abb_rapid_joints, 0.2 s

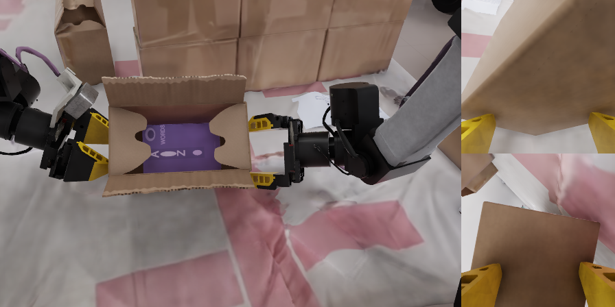R joints 20 107 35 45 -53 107, 314 -53 71, 23 93 -28, -67 -6 -74, 68. L joints 3 105 57 -47 66 83, 294 177 87, 2 -91 -41, -98 -11 19, 81. Camera -150 0 495, 74 -3 -68, -1 -100 3
T_ROB_R: MoveAbsJ [20.4,107.4,35.1,44.5,-52.6,107.0], vmax, fine, tool0;
T_ROB_R: g_MoveTo 67.5;
T_ROB_L: MoveAbsJ [3.5,105.3,57.3,-47.0,66.0,83.2], vmax, fine, tool0;
T_ROB_L: g_MoveTo 80.9;

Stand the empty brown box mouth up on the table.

T_ROB_R: MoveAbsJ [24.6,119.4,43.5,70.1,-64.1,99.3], vmax, fine, tool0;
T_ROB_R: g_MoveTo 66.7;
T_ROB_L: MoveAbsJ [4.1,99.8,53.7,-31.7,72.7,92.0], vmax, fine, tool0;
T_ROB_L: g_MoveTo 80.0;
